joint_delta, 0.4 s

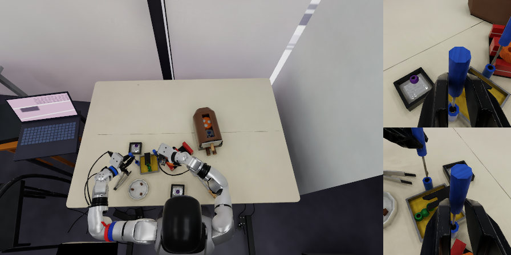R joints -72 -14 46 16 48 42 16, 332 144 136, 29 85 -44, 95 -32 -1, 14. L joints -6 78 2 10 -61 13 -47, 318 267 138, 73 -55 -40, -60 -80 2, 15. Camera 29 -30 1069, 43 1 -90, 0 -100 0

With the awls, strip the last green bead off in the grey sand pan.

R509506512512491487502486 L492485481510521489498485
